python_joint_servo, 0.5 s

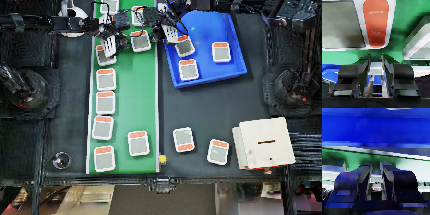R joints -31 25 7 45 36 -75, 194 28 62, -12 60 -79, -98 -21 -1, 11. L joints 34 -1 47 -55 15 71, 171 125 62, 12 -60 -79, 98 20 0, 15. Camera -304 11 989, 24 -1 -97, -2 -100 0
right.servo_j([-0.549, 0.433, 0.124, 0.784, 0.629, -1.314])
right.gripper.move(0.011)
left.servo_j([0.589, -0.024, 0.822, -0.968, 0.258, 1.248])
left.gripper.move(0.015)

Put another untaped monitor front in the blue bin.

right.servo_j([-0.549, 0.433, 0.124, 0.783, 0.630, -1.314])
left.servo_j([0.562, 0.033, 0.746, -0.873, 0.252, 1.127])
